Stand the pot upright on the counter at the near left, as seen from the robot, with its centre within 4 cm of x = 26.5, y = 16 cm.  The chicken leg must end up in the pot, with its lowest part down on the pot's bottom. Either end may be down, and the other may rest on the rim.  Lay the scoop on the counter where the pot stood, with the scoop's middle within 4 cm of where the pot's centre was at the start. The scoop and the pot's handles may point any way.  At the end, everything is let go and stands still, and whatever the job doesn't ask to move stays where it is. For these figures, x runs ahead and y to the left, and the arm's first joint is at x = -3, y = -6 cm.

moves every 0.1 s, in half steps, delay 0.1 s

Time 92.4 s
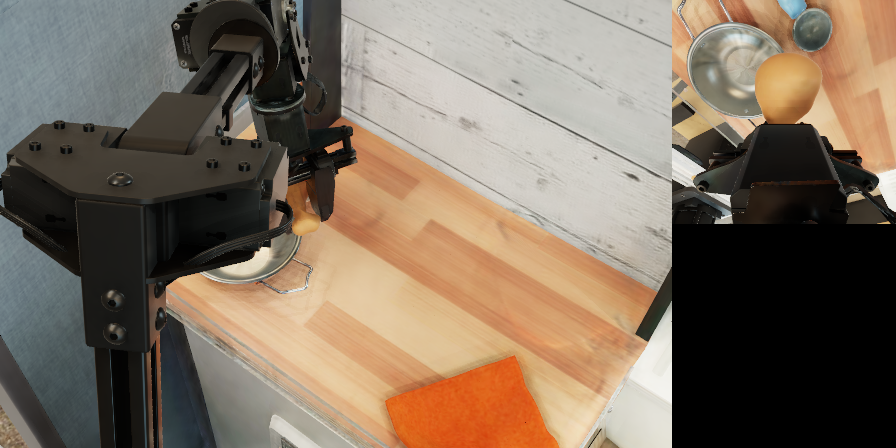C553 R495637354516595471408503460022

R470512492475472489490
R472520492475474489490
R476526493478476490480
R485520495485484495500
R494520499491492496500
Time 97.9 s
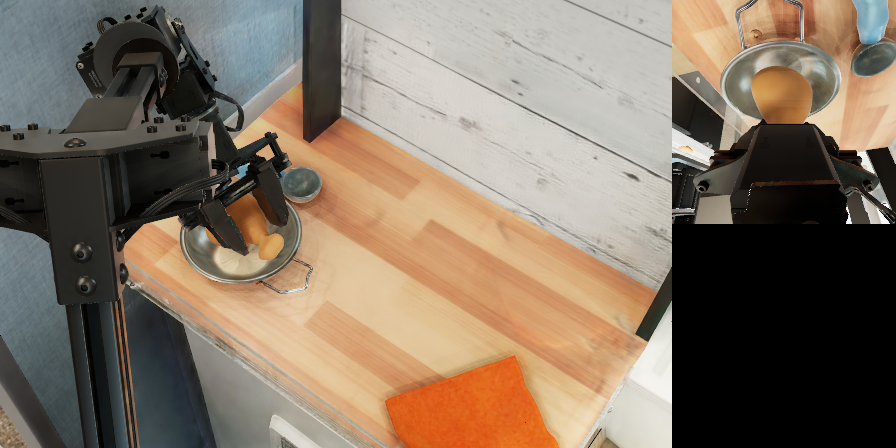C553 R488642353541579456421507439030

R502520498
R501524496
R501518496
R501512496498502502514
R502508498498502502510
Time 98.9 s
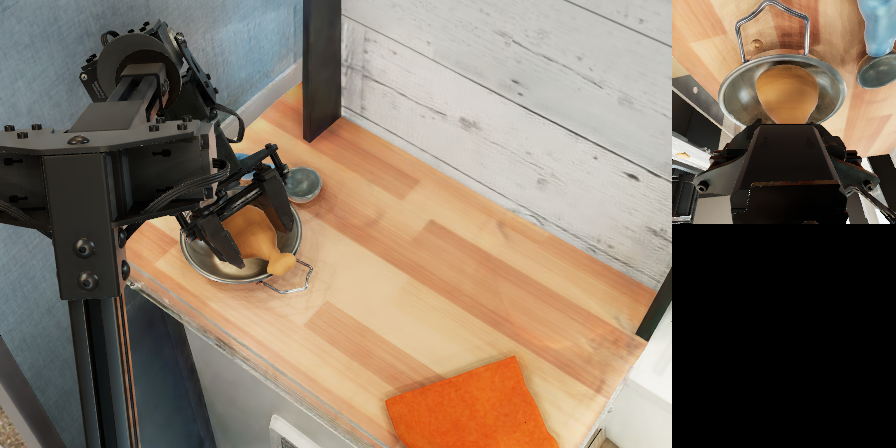C553 R488645353541580456422506438040

R502506498
R502504498
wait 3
R499486504
R496468509
R492460520503496505500
R492458530508492511500
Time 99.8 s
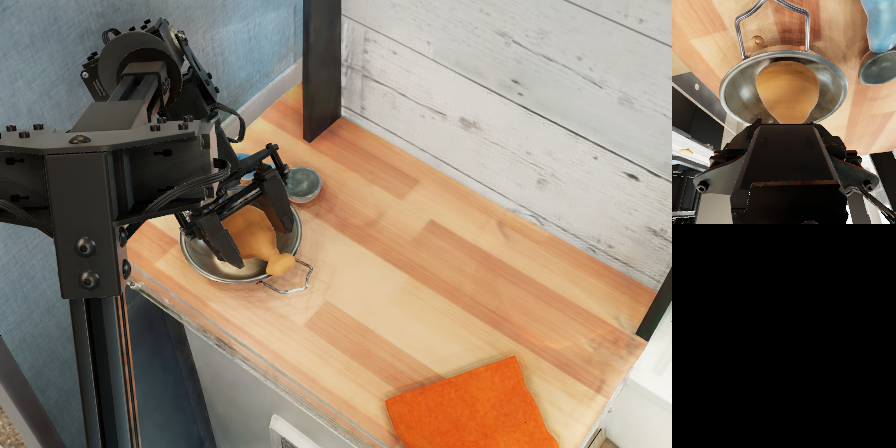C553 R487643353541579454421505439040

R492466538514486518500
R490472543517480523500
R491478547521478522500
R496486550521478524500
R496490550521478524500
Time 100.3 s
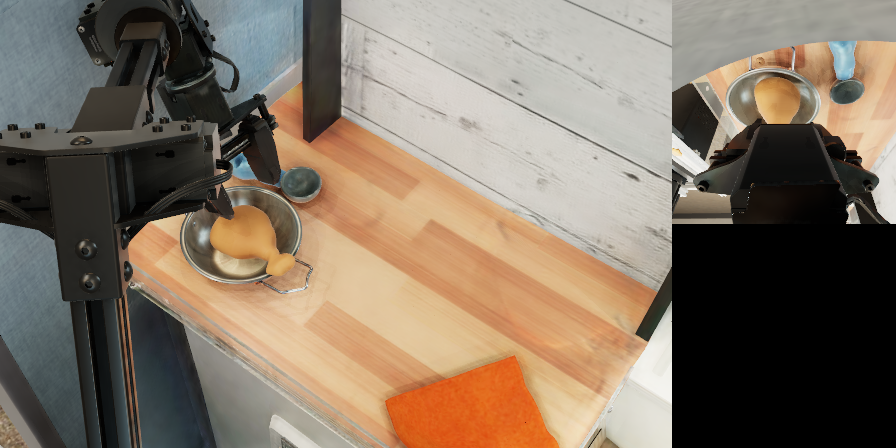C553 R485639362532589467431498428040

R498494551521478524500
R498500549519478525500
R497498547519480523500
R500502529511488512500
R499504525510488510500
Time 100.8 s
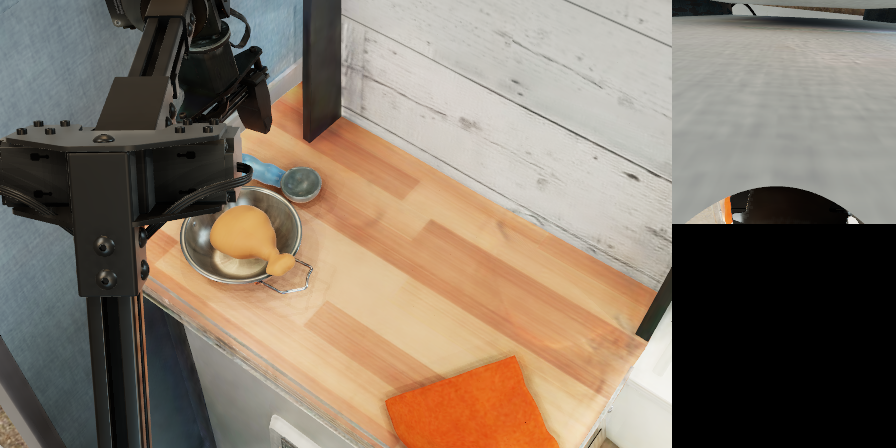C553 R483637373516598487445498416040

R497506527511486514500
R499506527511488514500
R502504520508492511500
R501506516506492507500
R500510512506492507500
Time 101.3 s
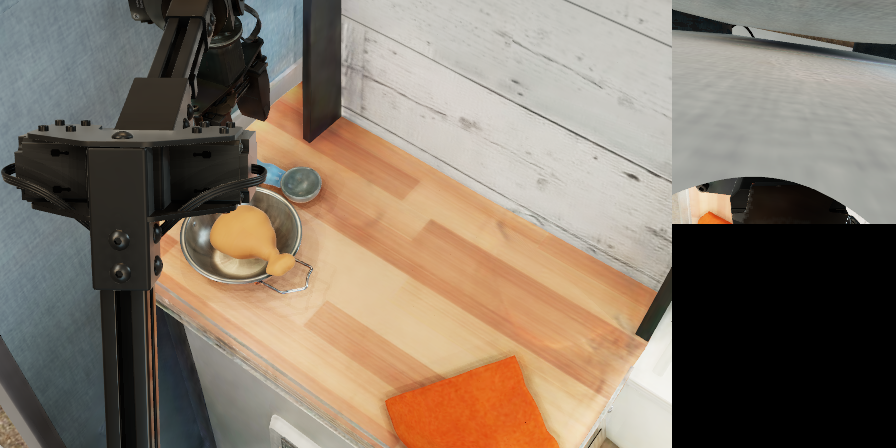C553 R482639378506600495453498412040

R498512511507492507500
R500510510507494507500
R502508508505494505500
R502506502
hold
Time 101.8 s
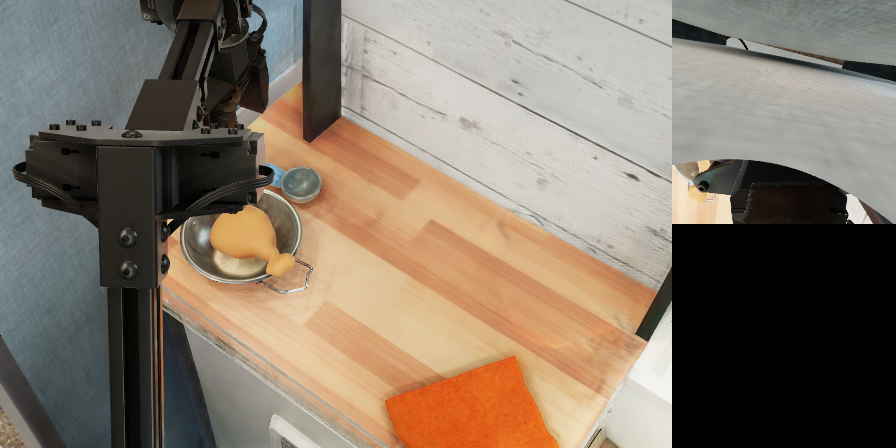C553 R482641381501600501458502409040

hold
hold
R496520501498502500500
R494538501500506500500
R494554499
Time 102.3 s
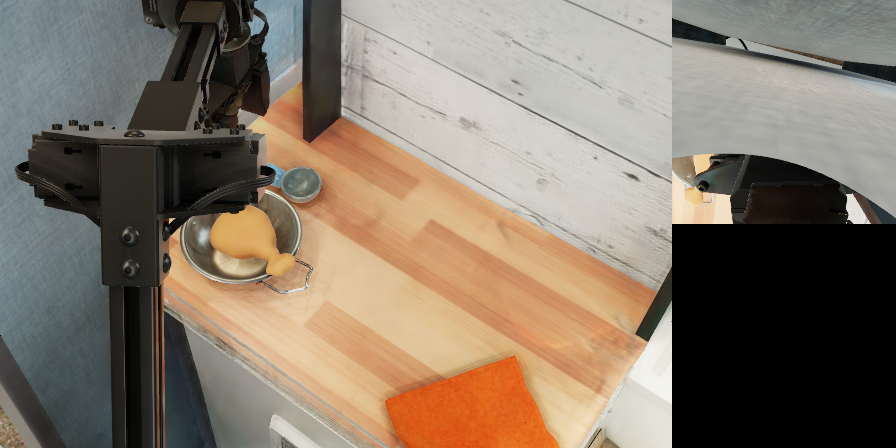C553 R482643382501600502458502409040

R493558497
R496548499
R498534498
R498516498498502500460
R496506499498502500460
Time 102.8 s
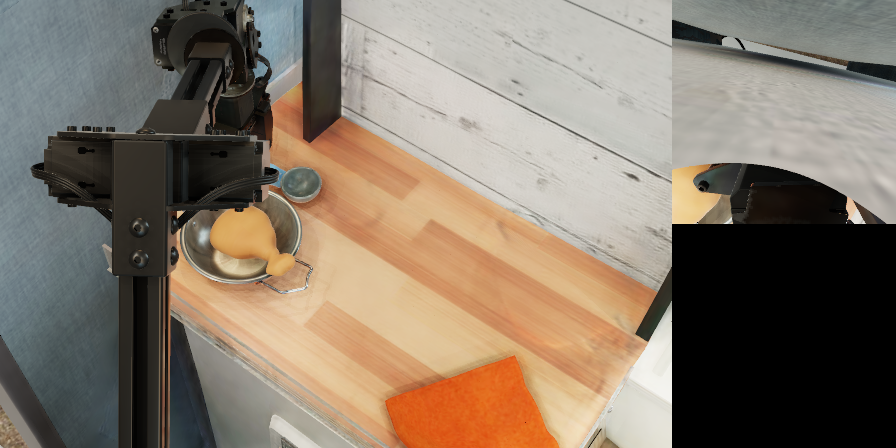C553 R482654381501600501458502409033

R496502501500500500474
R496500501500500500481
R496502499500500500481
R496502501500500500481
R504476509
R511452514
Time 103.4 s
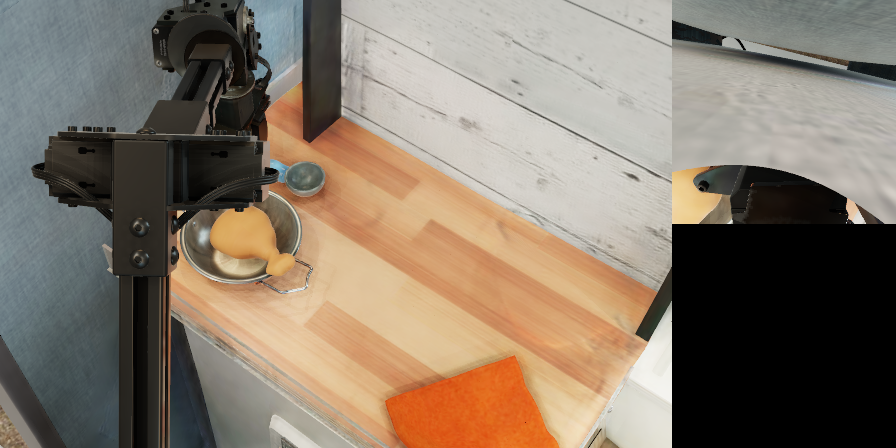C553 R482654381501600501457501410020

R514436518
R516424519
R511450512
R503478505
R500490500
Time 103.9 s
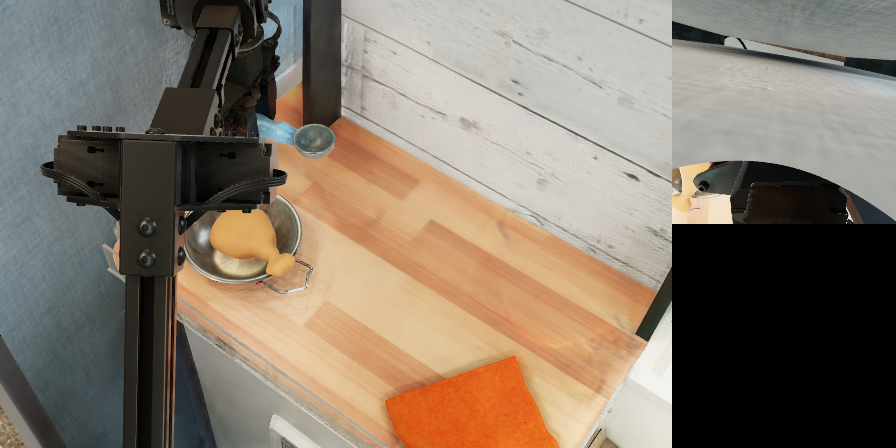C553 R484645384501600499456500410020

R498490500
R498490502
R500490502
R498490500
R498490502
R500490502
R498490500
R498490500
R498490502
R498490502
R500490500
R498490500
R498492502
R500490502
R498490502
R498490500
R500490502
R498490502
R489488484
R479484468
R491482455
R509482453
R535484454
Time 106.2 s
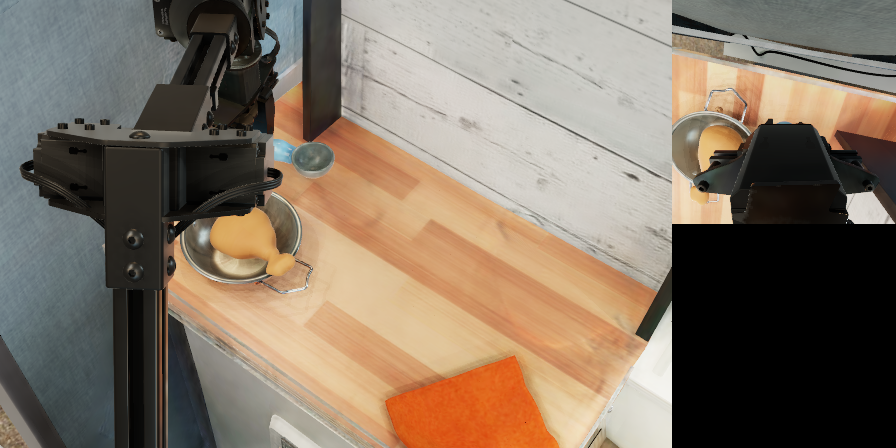C553 R484644377501600498456499410020

R553486459
R559488468
R563492471
R566494472
R568496472
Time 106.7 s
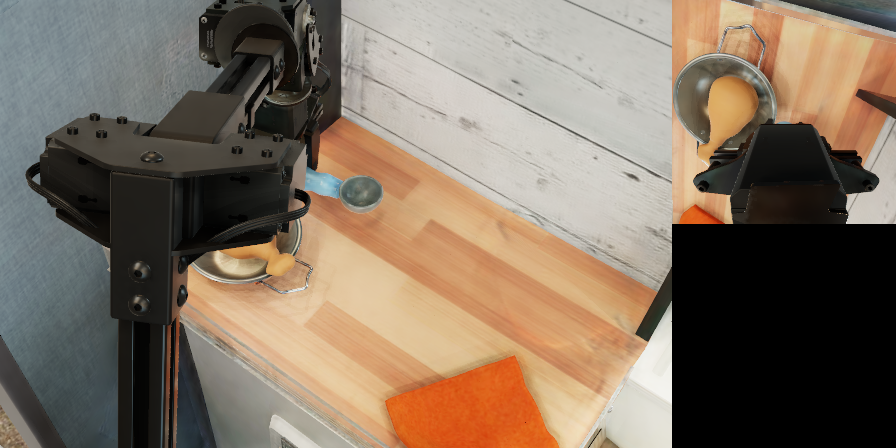C553 R495644368501600498457499410020

R572496473
R574496475
R570496475
R570498473
R572500475
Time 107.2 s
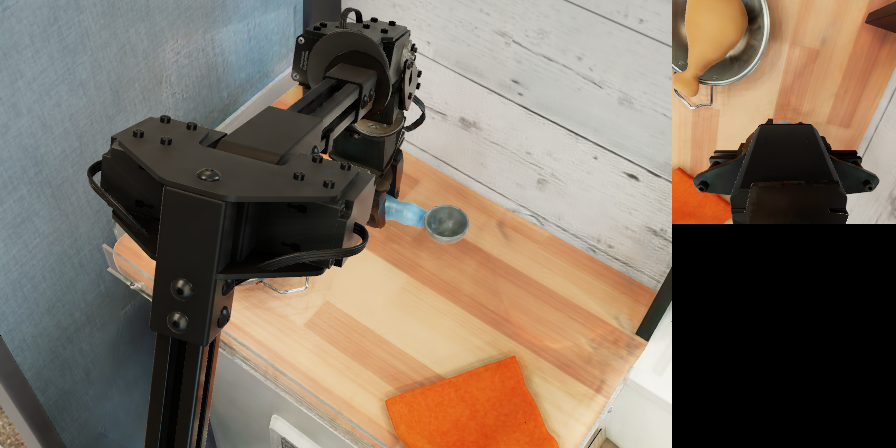C553 R511645361500600498457499410020

R561498477
R553506481
R544514485
R533514489
R521520494
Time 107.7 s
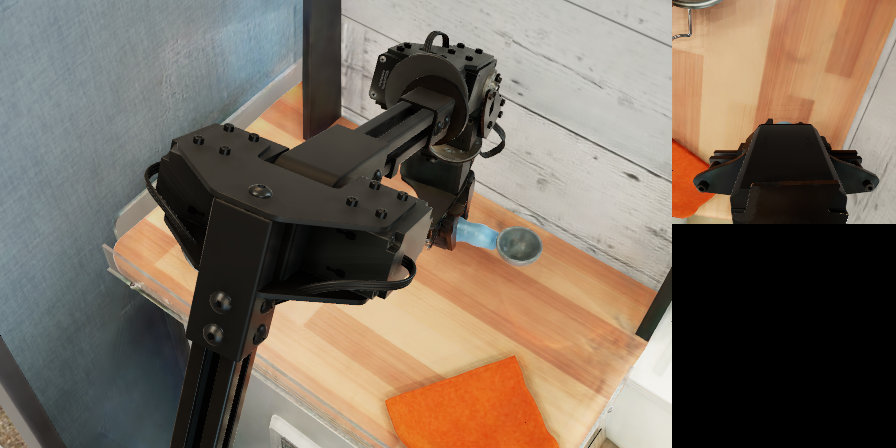C553 R524646357501600500456501410020

R510522498
R504522499
R504518499
R504514497
R502512500
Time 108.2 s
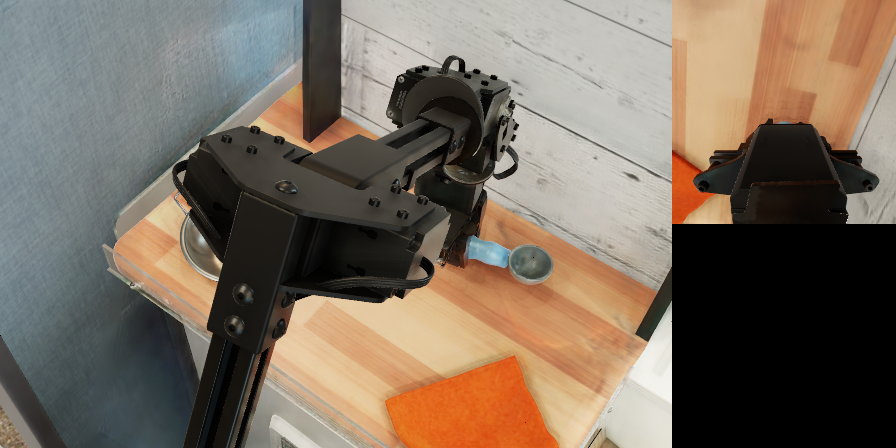C553 R527651356501600501456501410020

R500514500
R500516500
R500512498
R500504500500500500514
R502500500500500500514
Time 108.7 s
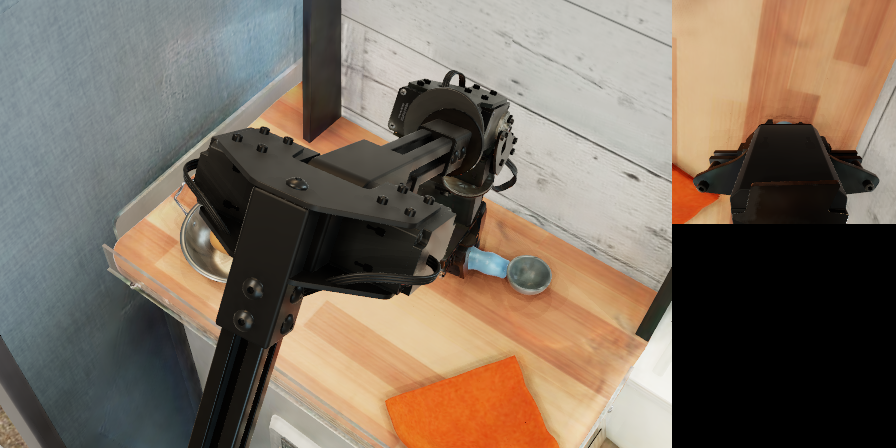C553 R527654356501600501456501410020

R502498502500500500512
R502500500
hold
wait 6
R500478500
R498458500
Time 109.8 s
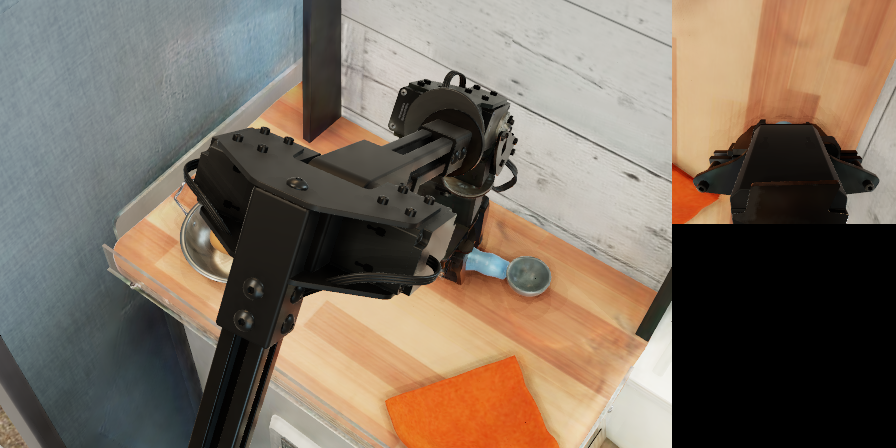C553 R527654356500600500456500410032

R497436496500500500512
R497418496504500497512
R495422497505500497512
R495432495504500497506
R496458499
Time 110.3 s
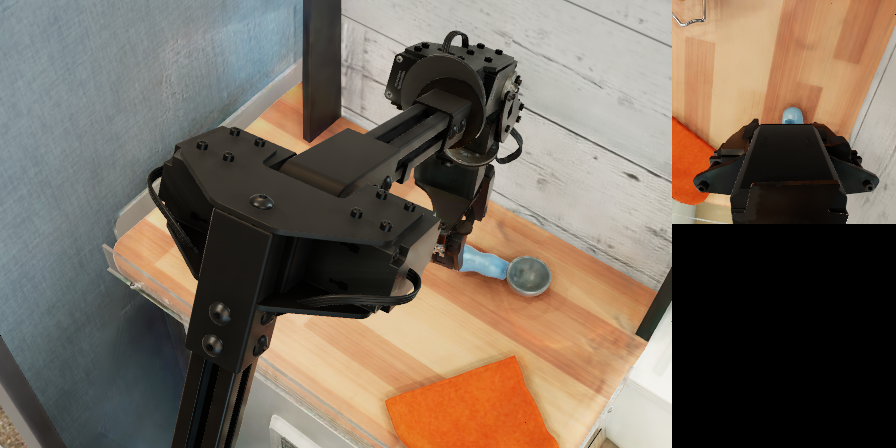C553 R525643353499600498456498410047

R498478502
R500488502
R500490502
R498490502
R498490502
R498490502
R498490502
R498490502
R500492502
R500492502
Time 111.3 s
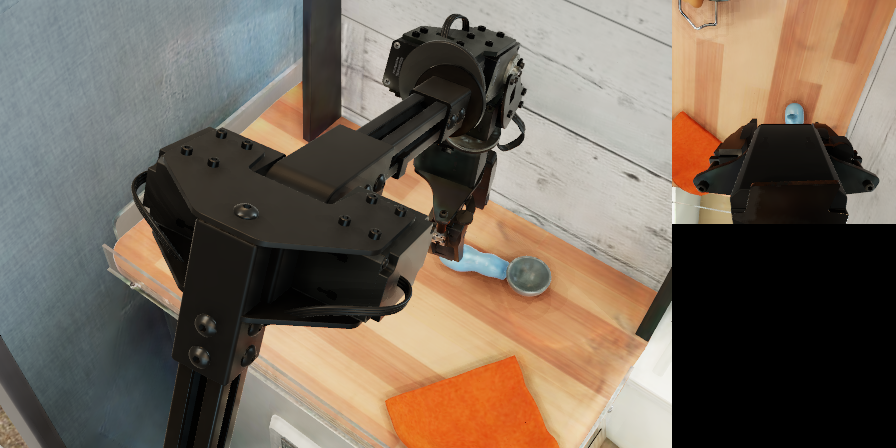C553 R525640353499600498456498410048

R500492502
R500492502
R498496502
hold
hold
hold
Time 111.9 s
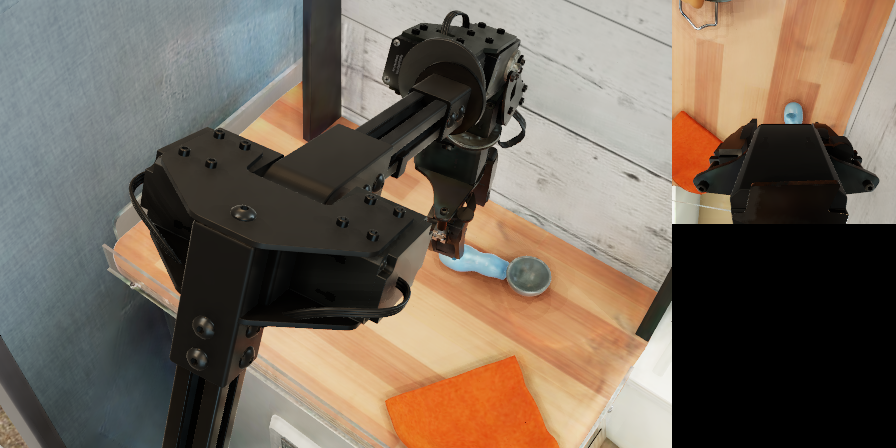C553 R525639353499600499456499410048

hold
hold
hold
hold
hold
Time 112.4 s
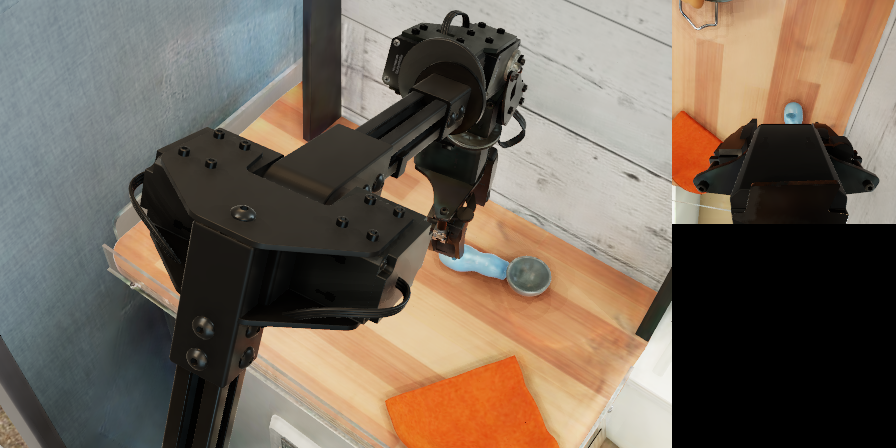C553 R525639353499600499456499410048

hold
hold
hold
hold
hold
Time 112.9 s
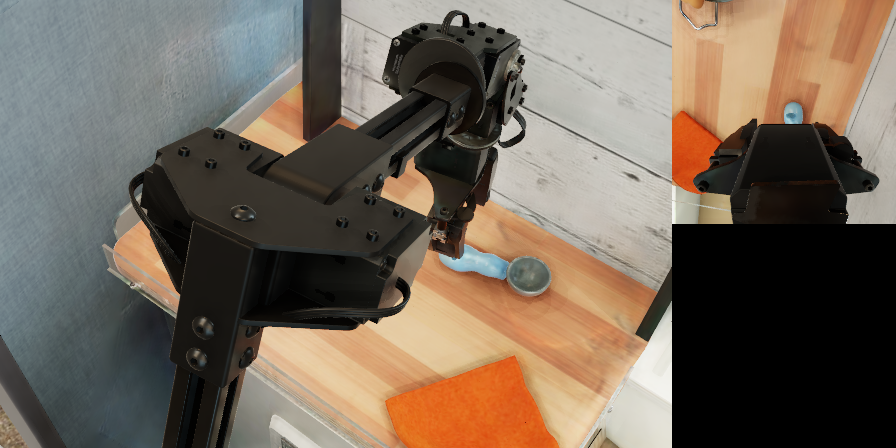C553 R525639353499600499456499410048

done
